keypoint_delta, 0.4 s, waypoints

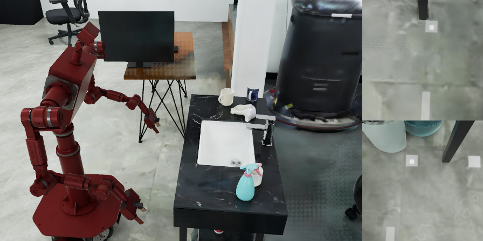R -206 1442 1218, 55 83 -5, -7 -2 -100, 74. L -170 1456 2028, 47 88 -2, -5 0 -100, 74. Base. Camera 1193, 0 56 83, 100 0 0

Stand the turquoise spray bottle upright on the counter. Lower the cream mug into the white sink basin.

R509441525543474469522466472 L520415494495502504499501492
